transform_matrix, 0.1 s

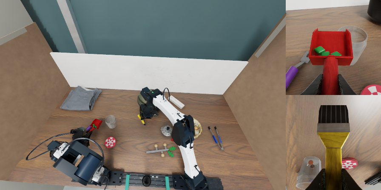R 346 56 159, -12 36 -93, -96 -29 1, 17. L 226 391 143, 89 -30 -34, -30 -95 3, 16. Camera -84 45 882, 67 1 -74, 5 -100 2
right matrix: 0.267 -0.956 -0.124 0.346 -0.887 -0.294 0.357 0.056 -0.378 0.014 -0.926 0.159; gripper: 0.017
left matrix: 0.329 -0.305 0.894 0.226 -0.075 -0.952 -0.297 0.391 0.941 0.030 -0.336 0.143; gripper: 0.016

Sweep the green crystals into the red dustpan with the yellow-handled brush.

right gripper: 0.001
left matrix: 0.385 -0.296 0.874 0.227 -0.076 -0.954 -0.289 0.366 0.920 0.045 -0.390 0.134; gripper: 0.000
